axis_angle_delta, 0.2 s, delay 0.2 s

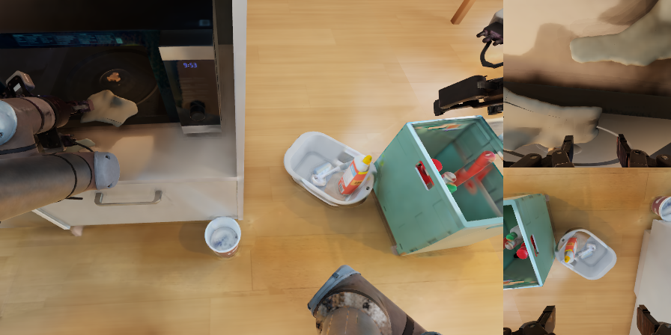R 373 -371 326, 46 -1 -89, 3 100 0, 88. L 632 436 85, 76 3 -64, -9 99 -6, 51. Camera 77 3 649, 51 -5 -86, -5 -100 3

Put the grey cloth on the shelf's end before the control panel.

left position: 0.3 0.0 -1.2; rotation: -0.99 -0.14 0.00 0.3; gripper: 5.0
